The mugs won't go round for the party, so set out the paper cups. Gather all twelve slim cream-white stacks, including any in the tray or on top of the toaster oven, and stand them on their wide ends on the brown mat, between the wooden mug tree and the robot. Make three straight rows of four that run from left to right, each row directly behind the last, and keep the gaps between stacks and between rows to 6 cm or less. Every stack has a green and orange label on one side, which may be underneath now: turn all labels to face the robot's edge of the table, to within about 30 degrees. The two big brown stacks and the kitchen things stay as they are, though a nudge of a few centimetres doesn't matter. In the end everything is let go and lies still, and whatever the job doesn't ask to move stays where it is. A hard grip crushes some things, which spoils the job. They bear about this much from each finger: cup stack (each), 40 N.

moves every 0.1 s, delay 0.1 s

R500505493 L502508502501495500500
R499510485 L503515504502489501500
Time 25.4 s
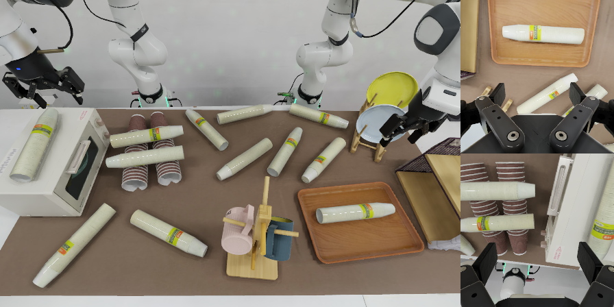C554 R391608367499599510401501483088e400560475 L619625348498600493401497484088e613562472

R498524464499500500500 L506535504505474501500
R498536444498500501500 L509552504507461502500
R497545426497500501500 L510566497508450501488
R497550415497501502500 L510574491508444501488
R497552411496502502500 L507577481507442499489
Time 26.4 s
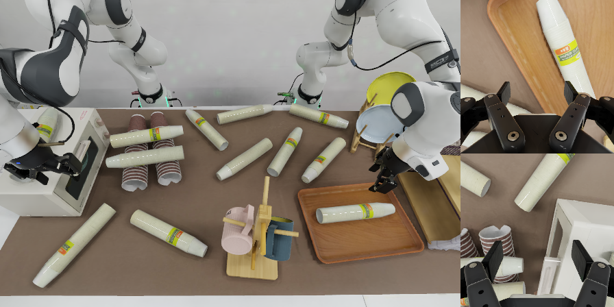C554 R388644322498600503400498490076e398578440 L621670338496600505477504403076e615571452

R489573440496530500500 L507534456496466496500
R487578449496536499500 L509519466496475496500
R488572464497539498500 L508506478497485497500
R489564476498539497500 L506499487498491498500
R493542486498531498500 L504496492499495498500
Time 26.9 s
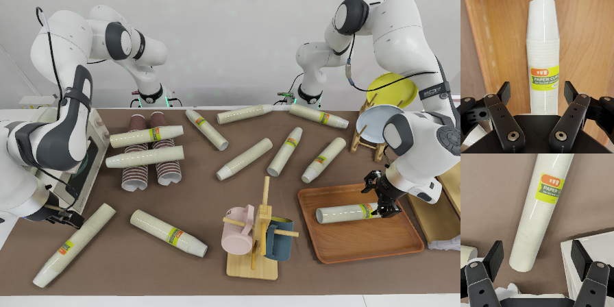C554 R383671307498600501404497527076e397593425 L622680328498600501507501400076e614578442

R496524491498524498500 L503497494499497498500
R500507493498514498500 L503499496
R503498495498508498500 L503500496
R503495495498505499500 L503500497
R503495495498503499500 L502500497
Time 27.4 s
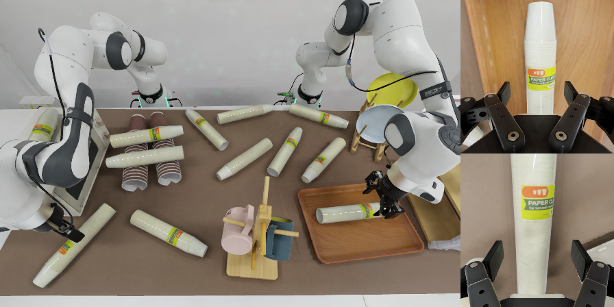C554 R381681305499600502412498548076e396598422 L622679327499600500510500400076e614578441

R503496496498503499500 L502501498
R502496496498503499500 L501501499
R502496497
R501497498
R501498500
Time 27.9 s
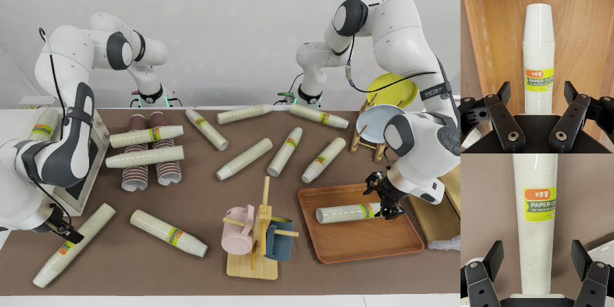C554 R382681304500600500414500550076e396598422 L623680326500600500510500401076e614578441

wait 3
R500511501
R500523501
R500536501
R501545501
R501544501
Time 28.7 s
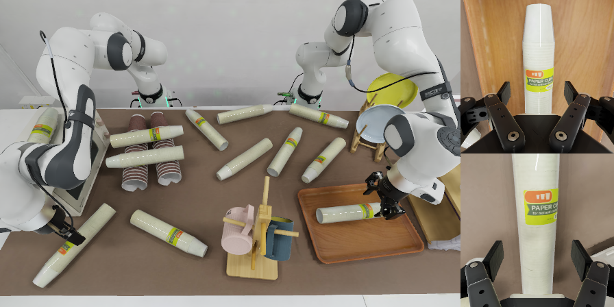C554 R382686304500600499414500551076e397599422 L623680326500600500510500401076e614578441

R501539501
R501525500
R501514500
R501505500
R501501500
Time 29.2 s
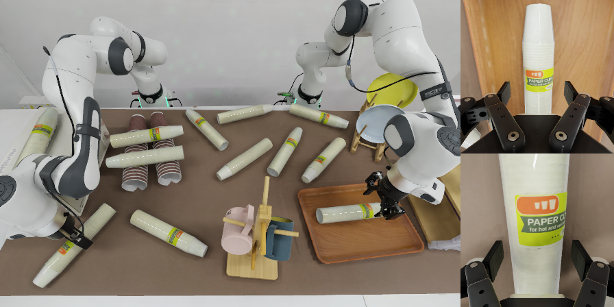C554 R382695304500600500414500551076e397601420 L623680326500600500510500401076e614578441

hold
R501500500
R501500500501499500460
R501500500501499500460
R501500500501499500460
R501500500501499500460
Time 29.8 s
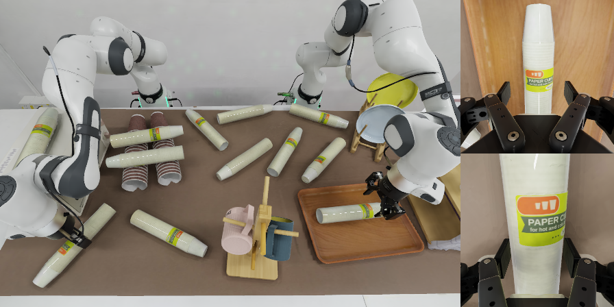C554 R382695304500600500414500551054e397601420 L623680326500600500510500401076e614578441

R501494501501499500460
R500488501501499500460
R507465498499500502460
R514443495498500504460
R531433493494501511490
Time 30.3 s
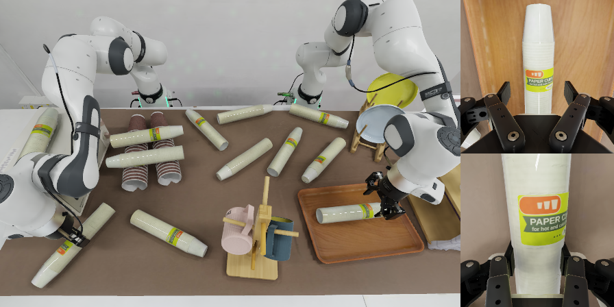C554 R384690302500600499414500551046e399600421 L623680326500600500510500401076e614578441

R543431493491502517490
R553442498489502523490
R558455503488502525490
R558468509487501525490
R554476514486501525490
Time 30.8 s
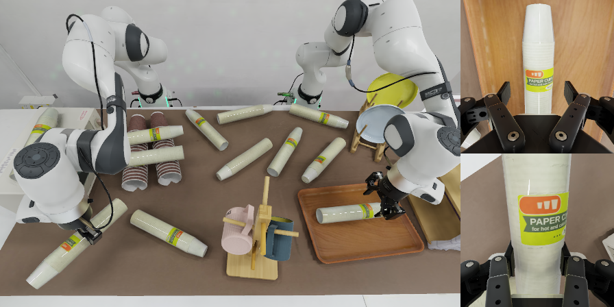C554 R405668299477596486417488554046e412592427 L623680326500600500510500401076e614578441

R551481519485500525490
R550482522484499524490
R551484527483498523490
R553485530483497522490
R554488533482495522490
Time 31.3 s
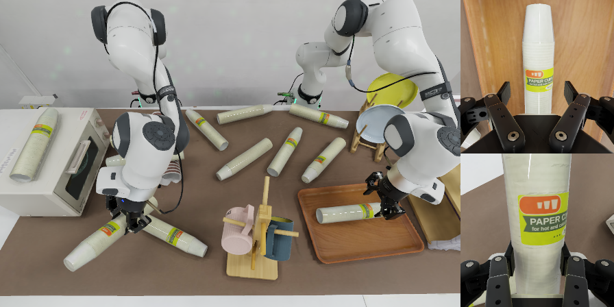C554 R429662305449581470423474558046e427585437 L623680326500600500510500401076e614578441

R555489535482494521490
R555491538481493520490
R555492540480493519490
R556491542479492517490
R558491543477492516490
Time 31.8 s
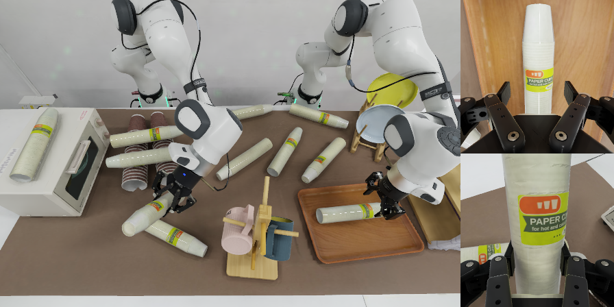C554 R454660318435557449426470560046e440583449 L623680326500600500510500401076e614578441

R561490543475490513490
R563489542472489512490
R565487539468488509490
R567486537465488506490
R561487532466489503490
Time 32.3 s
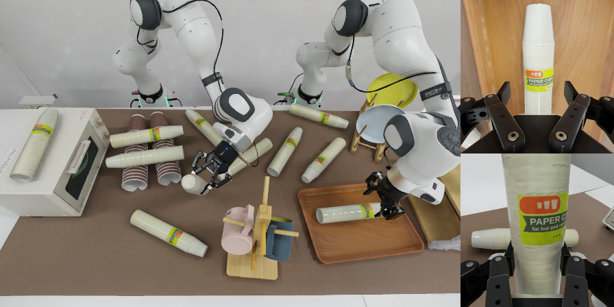C554 R477658333436530429423479561046e449583459 L623680326500600500510500401076e614578441

R555489528467490502490
R539491519474492501490
R527492512481494501490
R515492502488496502490
R507491496492497502490
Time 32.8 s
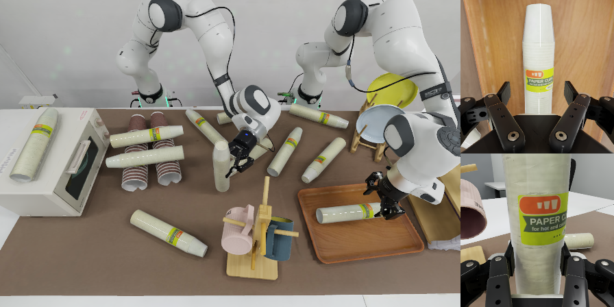C554 R495657345442505419418498558046e458587466 L623680326500600500510500401076e614578441

R505490493495497502490
R504491493495497502490
R505492494496497502490
R506493495496497502490
R505496496497498501490
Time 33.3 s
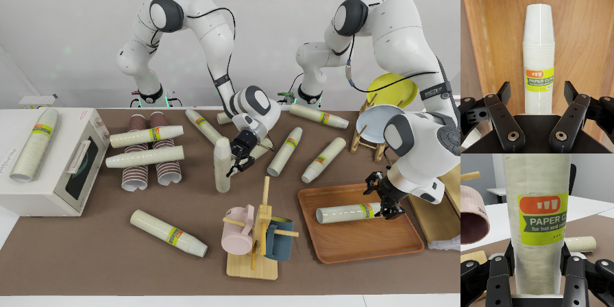C554 R495655344443502418418499557046e459588466 L623680326500600500510500401076e614578441

R503498497
R502500498
hold
hold
hold
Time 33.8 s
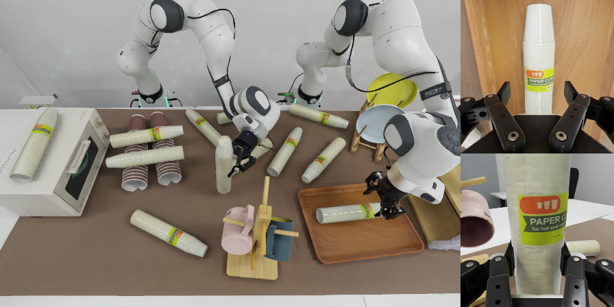C554 R496654344444500417417500556046e459588466 L623680326500600500510500401076e614578441

hold
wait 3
R499508500
R498516500
R499523500 L500512499
R499529500 L500523498
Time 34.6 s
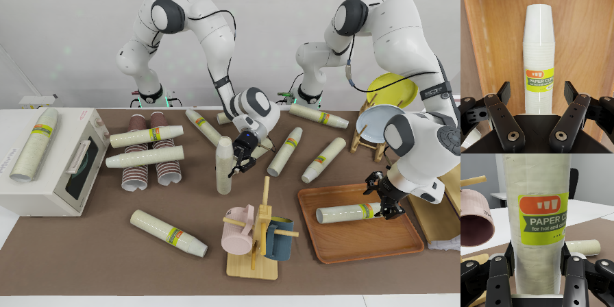C554 R496656343444499417417500556046e460590466 L623680326500600500510500401076e614579441

R500528500 L500536498
R501526500 L500545497
R502522500 L500545495
R502518500 L500540494
R502513500 L501528493
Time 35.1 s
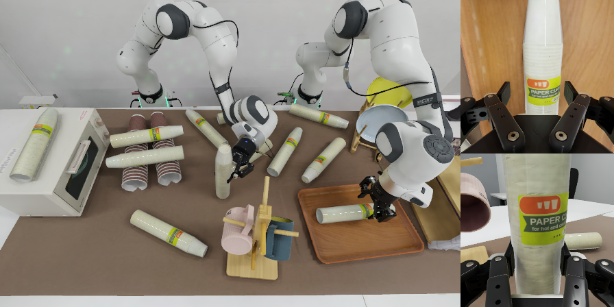C554 R495664344444498417417500556046e463594465 L623692328500600500510500401076e614580439

R502510500 L501516493
R501507500 L501507493
R501506501502500498490 L500503494
R501506501502501498490 L500502494
R501506501503500498490 L500501494
R500505501502501498530 L500501494500500501460
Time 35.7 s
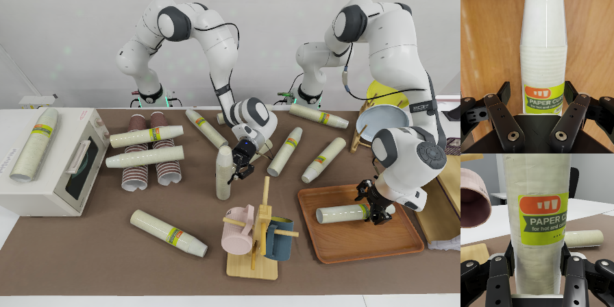C554 R496666343444498417417500556046e463595464 L623695328500600500510500401076e614582437

R500504501502501499530 L500501494500500501460
R499503501502501499530 L500501494500500501460
R499502501502501499524 L500501494500500501460
R504499508502500500512 L500496495501500501460
R508494515 L499491495501500501460
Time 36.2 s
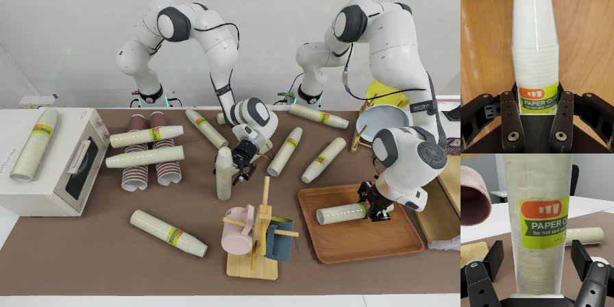C554 R496667343444499417417500556076e463594464 L623695327500600500510500401049e614581438

R516484533503501499500 L494466493498501498460
R521473549504502497500 L488443492496502496490
R509466563510506490500 L474428491491505489490
R495464570516509484500 L463420493487506482490
R471470567521511479500 L453427496484508476490
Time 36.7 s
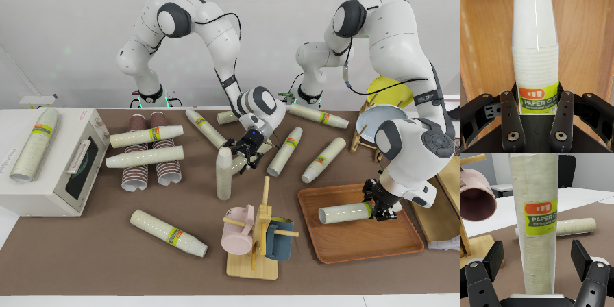C554 R503662358441511420420506560076e459588468 L619678322507599491504490401049e611578442

R451475561524512477500 L447438499483510473490
R432485554525513477500 L447453502483513471490
R423494550525513476500 L449463503484515470490
R416502545523513477500 L449471505485519469490
R413506544522513477500 L447475506486521468490
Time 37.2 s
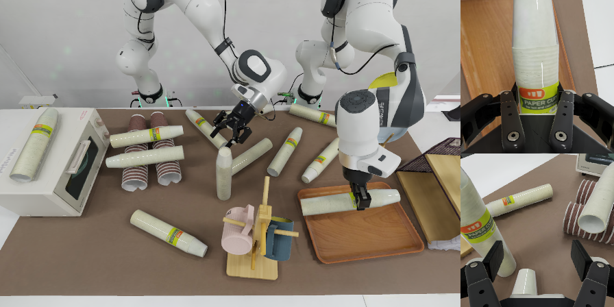C554 R486655376437551442438511578076e438570474 L597658320539586466477474406049e602571453

R410509544520514479500 L442480510487525468490
R408510545519514480500 L438482514488528468490
R407510545518515481500 L434485520489530470490
R407511546517516482500 L431485525489532471490
R416513545514515484500 L428486529487533474490
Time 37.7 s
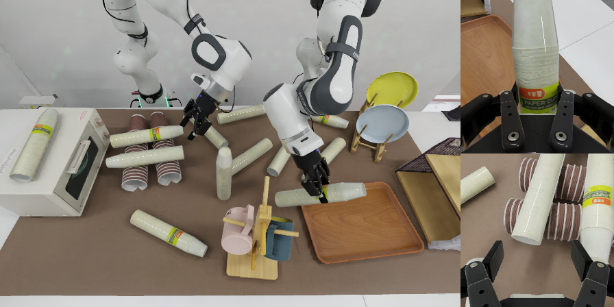C554 R455657388442576470461506592076e411560480 L570654323549559436433479429049e594569459

R426514544512514485500 L426486532485534476490
R446515538509510488500 L426487534483534479490
R462515532508506491500 L426487535481534482490
R478513523506502495500 L430488535478533485490
R488511517504500497500 L433489534476532487490
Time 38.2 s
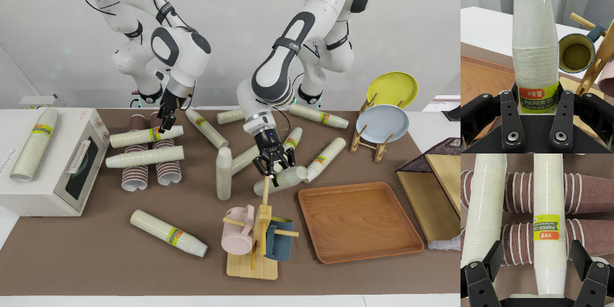C554 R435658398450585487478502597076e393559488 L539653334524532408404493472049e590567465

R493510512503498498500 L446491529475527490490
R495509510503498499500 L456493524476522493490
R495508510503498499500 L472494516481516497490
R494508510503498499500 L481497509485511499490
R495506508502498499500 L490497502490506500490
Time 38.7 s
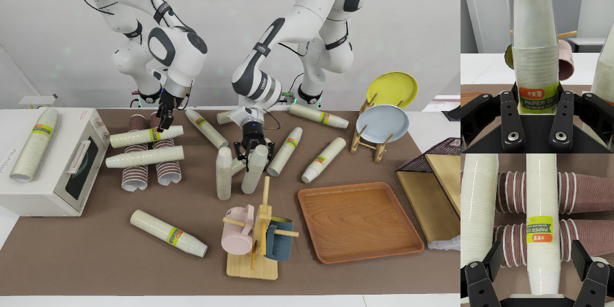C554 R435660399450586488478501598076e391559489 L523652344498506400400501502049e588567467

R496504506 L494496498493503501490
R497501504 L495495496495501502490
R499499502 L495494496496501502490
L495494496496501503490
L495495496496501503490
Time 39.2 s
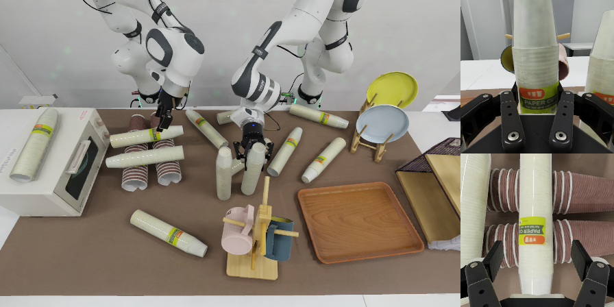C554 R434661401451587488476500597076e389559490 L522652344496503400400502504049e587567467

R501500498 L496496497497500502490
L497499497
L498500497
L499500496
L500500497
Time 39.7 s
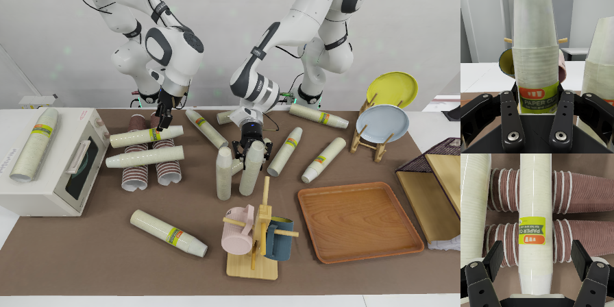C554 R434661401452587488476500597076e389560490 L521651344496500400400500504049e587568466

L500500498
hold
hold
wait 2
L502506501500500498490
L504511501499500495490
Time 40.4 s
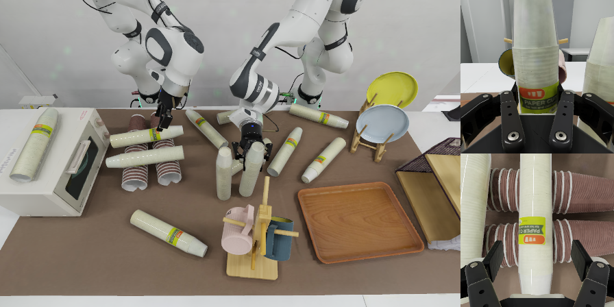C554 R434661401452587488476500597076e389560490 L521651343496500400400500504049e586568466

R500510498 L504514501499500495490
R500521497 L504516501499500496490
R499534498 L503512502499500497490
R498543499 L503507502
R496540500 L502502502
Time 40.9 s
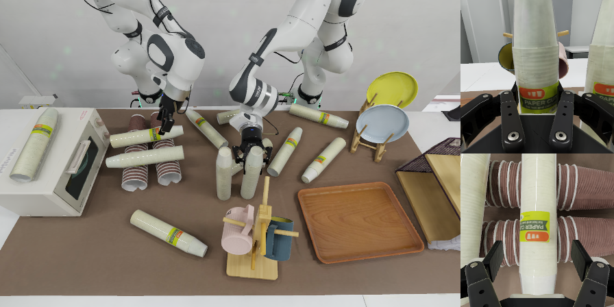C554 R435668400452587488475499597076e392559488 L521657343496500400400504504049e584570464

R495534500 L502499502
R494521499 L502499502
R494510499 L502499502
R494502499497502501500 L502499502500500500528
R494497499497501500500 L502500502500500500528
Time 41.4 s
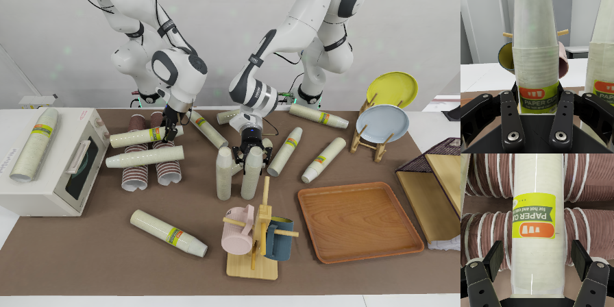C554 R435677401451587490475497597076e398559484 L521656343496499400400504504049e584570464

R494496499497501500500 L502500502500500500528
R494495499497501500500 L502500502500500500521
R494495499497501500460 L502496510500500500509
R494496499497501500460 L502491517
R494495499497501500460 L502479533501500500500
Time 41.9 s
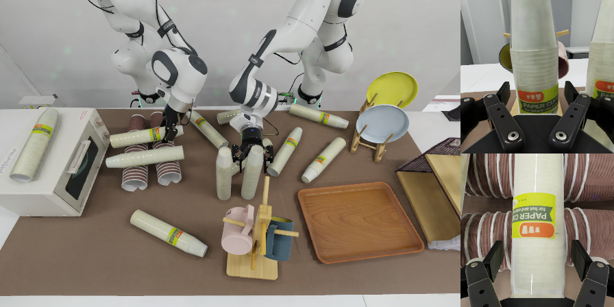C554 R435677401451587490475497597061e397559484 L522656344496499400400505504077e585569466

R494495499497501500460 L504467547
R495491500497502500460 L515457554508498496500
R497486501498501500460 L526451555514495492500
R504464499500494502460 L543452550521494488500
R510443497502487505490 L554452544526493487500
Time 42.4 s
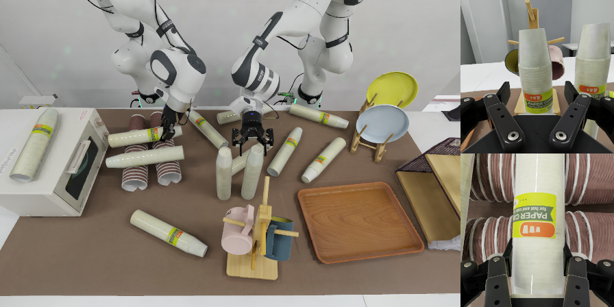C554 R434675399451586488476499597049e397559485 L524646358499508400400509502077e595563478

R521431492508472512490 L565457540528493488500
R530429488512460518490 L571462537528493490500e564496579
R534440487517451524490 L575467535528494492500e559504577
R535453489520448529490 L575470535527495494500
R533467491523448533490 L575471536526497497500
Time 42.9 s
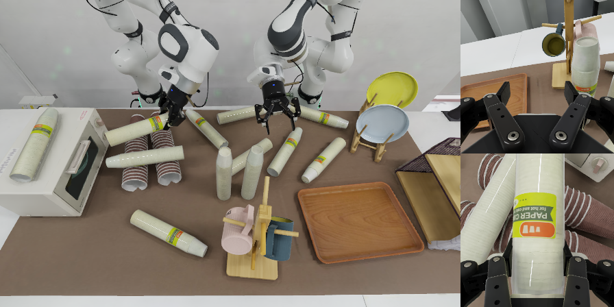C554 R442652395444579474437480575049e396559488 L550633369515541410403524495077e618560501

R531476491525449535490 L575471537526498499500
R529483492527451537490 L576471538527499503500
R527487493528452538490 L576470540527499506500
R525490495529454539490 L574470543527501509500
R523491496530455540490 L570470544528503511500
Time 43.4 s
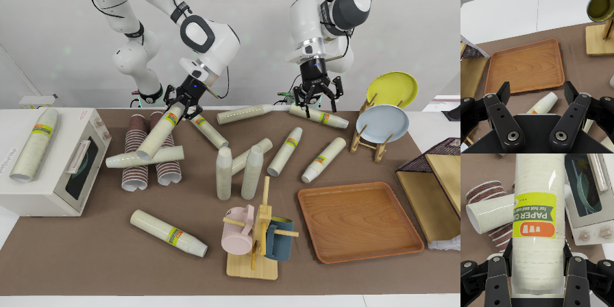C554 R451645392437564457425435513049e402559486 L582624379522570432403526494077e637567518

R521493498532456541490 L565469543528505514500e548535529
R520495498532457541490 L560467541528506517500e537528520
R519497498533458541490 L550467536526507517500
R518499499533458541490 L541468531523508516500
R517502499534459541490 L525474523517508513500
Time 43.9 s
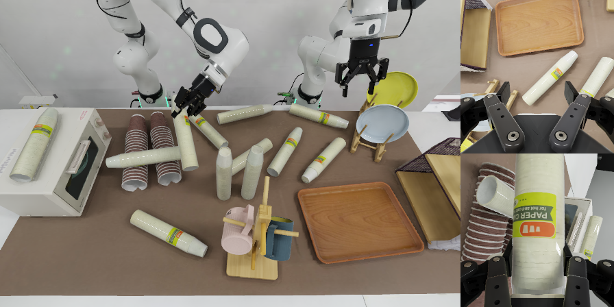C554 R457643390436553444473417451049e407559485 L609616394510592462401511501077e651577526

R518504499534459541490 L512478516512507511500
R519507498534458540490 L499483509506506508500
R520509498534458540490 L493487504502506506500
R521510498533458541490 L490488502500505505500
R521511499532458541490 L490489501500505505500
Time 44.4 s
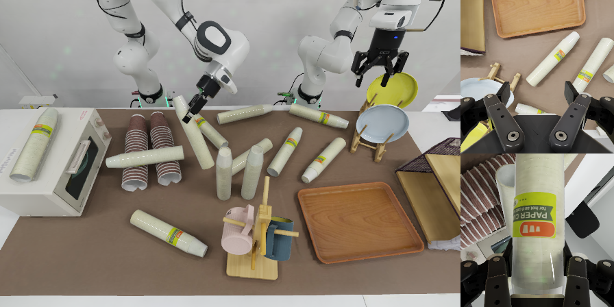C554 R463644388443550434542449425049e407559485 L614614397504596472400505504077e654578525

R520511500528462537490 L491489501500505505500
R519511500525466534490 L492489500499505504500
R515509501518474526490 L494490500499504503500
R512507502514480520490 L496493500499502502500
R508505503508488512490 L497496500
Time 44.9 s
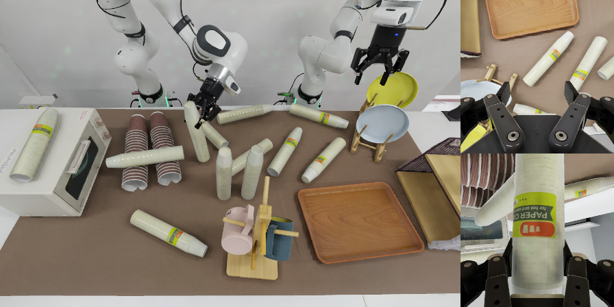C554 R469648387451550428580492441049e407559485 L612611397500596472400502508077e654578525

R506503503505492508490 L498499500
R504502503503495505490
R504501502502496504490
R503501502502497503490
R503501502502497503490
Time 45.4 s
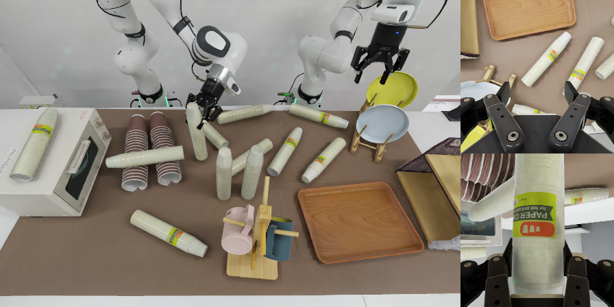C554 R470648387452550428583498444049e407559485 L612611397499596472400501508077e654578525

R503501502502498503490
R502501501
hold
hold
hold
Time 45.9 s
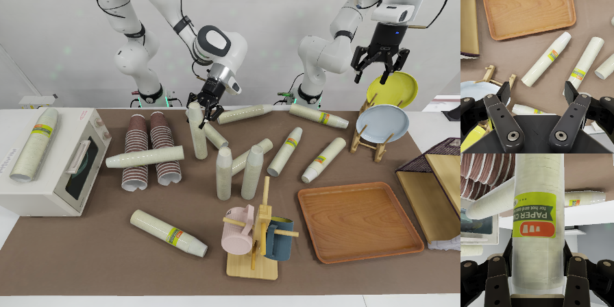C554 R471648388453550427584501446049e408559485 L612611397499596472400501508077e654578525

hold
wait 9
R498503500
R496508499
R496510499
R497510499
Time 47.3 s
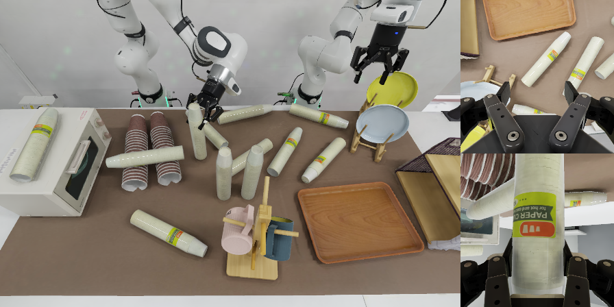C554 R470649387452550428584502446049e408559485 L612611397499596472400501508077e654578525

R498508500
R499506500
R499504500 L493505498500501499500
R499503500 L486509496501502498500
R499503500499500497528 L467522492503506493500
